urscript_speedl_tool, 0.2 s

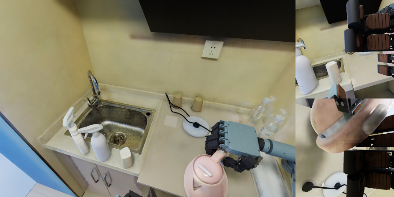R 244 493 273, -12 99 4, 73 11 -68, 6, tips -73 -82 99, -67 -94 100, -45 -105 99, -14 -81 60, 6 -92 53. L -59 574 167, -16 17 97, 98 -8 17, 93, tips -76 63 115, -96 168 113, -72 180 110, -12 82 60, 8 92 53. Base. Camera 686, 0 63 78, 100 0 0

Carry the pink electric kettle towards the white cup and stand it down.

speedl(in_tool([0.038, 0.014, 0.025, 0.04, -0.19, 0.02]), a=5) # right
rq_move(247) # right
set_thumb([0.000, 0.000, 0.000]) # right
set_index([0.000, 0.000, 0.000]) # right
set_middle([0.000, 0.000, 0.000]) # right
set_ring([0.000, 0.000, 0.000]) # right
set_little([0.000, 0.000, 0.000]) # right
speedl(in_tool([0.000, 0.000, 0.000, 0.00, 0.00, 0.00]), a=5) # left
rq_move(88) # left
set_thumb([0.000, 0.000, 0.000]) # left
set_index([0.000, 0.000, 0.000]) # left
set_middle([0.000, 0.000, 0.000]) # left
set_ring([0.000, 0.000, 0.000]) # left
set_little([0.000, 0.000, 0.000]) # left
set_base([0.000, 0.000, 0.00])
